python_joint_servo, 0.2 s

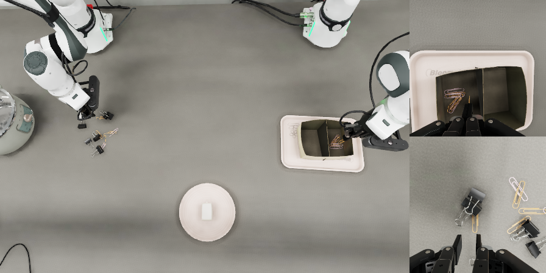R joints -54 9 56 -159 -20 161 -73, 372 -466 49, -2 2 -100, 100 9 -2, 24. L joints -11 9 12 -133 -24 141 22, 521 489 134, 3 -23 -97, -5 -97 22, 2. Camera 835 42 1035, -34 -4 -94, -1 100 -4
right.servo_j([-0.946, 0.155, 0.984, -2.771, -0.351, 2.813, -1.268])
right.gripper.move(0.024)
left.servo_j([-0.199, 0.166, 0.202, -2.326, -0.424, 2.463, 0.388])
left.gripper.move(0.002)

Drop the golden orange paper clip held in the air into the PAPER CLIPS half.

right.servo_j([-0.912, 0.156, 0.939, -2.763, -0.411, 2.822, -1.231])
right.gripper.move(0.023)
left.servo_j([-0.202, 0.112, 0.221, -2.372, -0.364, 2.429, 0.347])
left.gripper.move(0.000)
